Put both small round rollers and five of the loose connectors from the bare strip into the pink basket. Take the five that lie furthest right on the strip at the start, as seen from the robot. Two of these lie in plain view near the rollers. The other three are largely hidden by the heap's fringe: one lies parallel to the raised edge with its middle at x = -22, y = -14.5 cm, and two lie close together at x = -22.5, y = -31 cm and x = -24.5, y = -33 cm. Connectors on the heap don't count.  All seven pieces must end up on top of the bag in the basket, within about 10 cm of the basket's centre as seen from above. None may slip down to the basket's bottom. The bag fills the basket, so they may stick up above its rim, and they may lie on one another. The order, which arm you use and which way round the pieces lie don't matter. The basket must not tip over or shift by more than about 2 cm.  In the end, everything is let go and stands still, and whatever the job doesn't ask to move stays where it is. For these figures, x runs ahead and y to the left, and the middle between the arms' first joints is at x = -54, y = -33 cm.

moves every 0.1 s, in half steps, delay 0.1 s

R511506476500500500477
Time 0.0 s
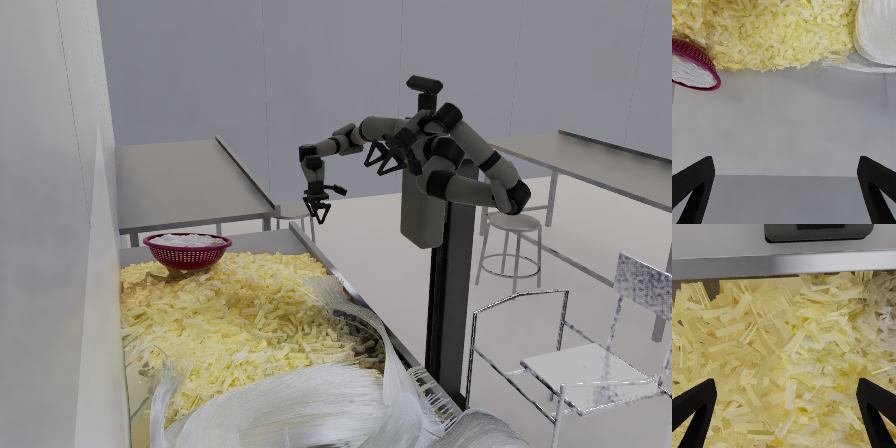C520 R483677741503600498532497405089e518620818 L524605642427564475534501406089e620622635

R516510455500500500477
R531514415499500502488e480552456
R534514389500498506500e469554438
R540512372498496506500
R537512369498500506500
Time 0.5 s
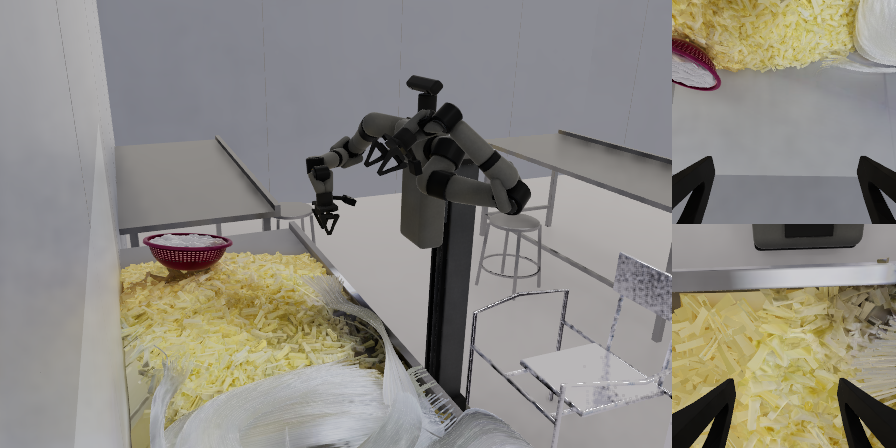C520 R494684721505600499534497406065e513631806 L524605642427564475534501406089e620622635

R536516371500500506500e452520404
R537514369500498506500e453514396
R534512366497500508500
R539514363496500505500
R548524368e481518376
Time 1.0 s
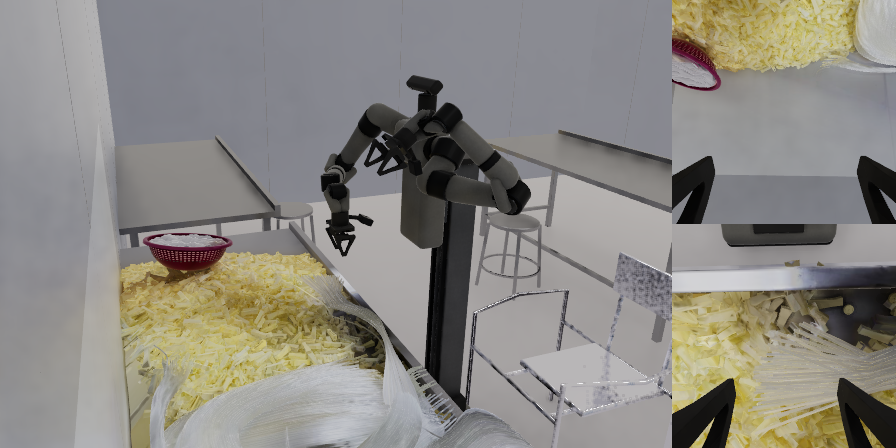C520 R507690689503600500534499406065e506639781 L524605642427564475534501406089e620622635

R543530371501498504500e488510374
R533536386498498506500
R533540403
R525544430e504494431
R522548451e498484446
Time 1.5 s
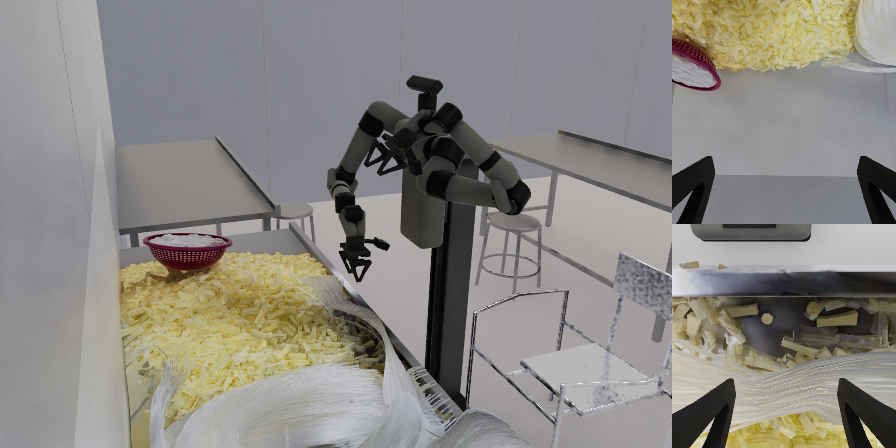C520 R517702665501600501535500406065e505643757 L524605642427564475534501406089e620622635

R504520472
R492498482
R495494492
R494496494
R493496495
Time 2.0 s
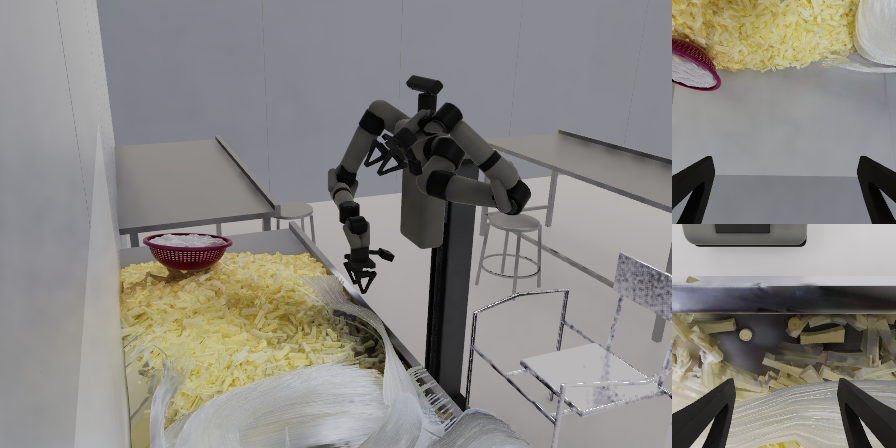C520 R518706662501600501535501406065e506642752 L524605642427564475534501406089e620622635

R493496495
R495498496
R497498497
R499498497
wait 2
R501504496497504508500
R503508492496508518500
R516514491492508527500e502492490
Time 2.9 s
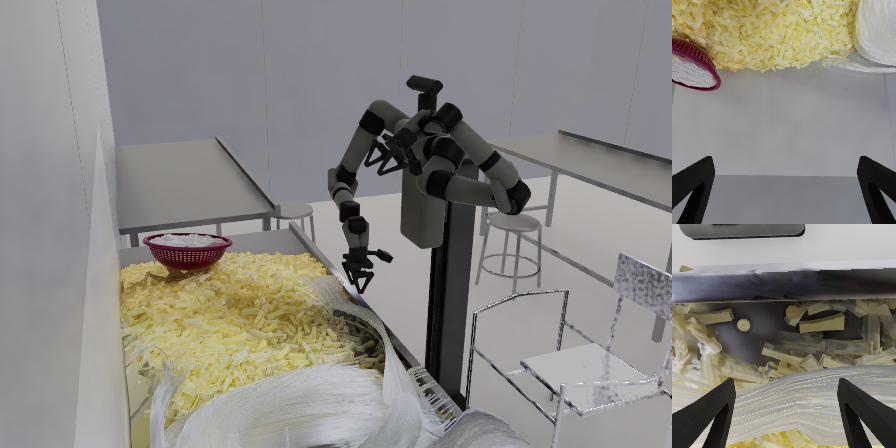C520 R515706661493600500531502405065e506641751 L524605642427564475534501406089e620622635

R524518485490510535500e507494481
R517518483489512543500
R514518480487516546500
R510536489492514533500
R510550495497508520500e529516468
